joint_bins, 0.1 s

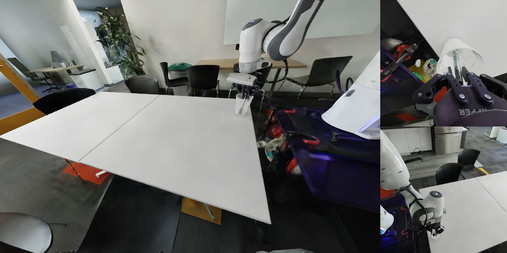R joints -36 14 6 -151 -44 157 134, 337 -202 94, -14 -18 -97, 83 -55 -2, 30. Camera 457 499 404, 27 -74 -61, -96 -28 -8

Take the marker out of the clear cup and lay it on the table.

128 128 128 128 127 129 128 86
